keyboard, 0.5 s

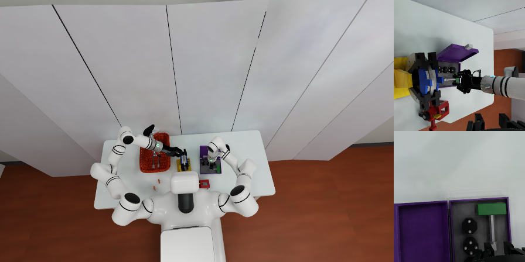R 95 1354 508, 0 100 1, 1 1 -100, 22. L -96 1082 475, 70 71 3, 71 -70 4, 30. Camera 1420, 0 87 50, 100 0 0

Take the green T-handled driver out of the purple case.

R> d9 f40 s2 x1
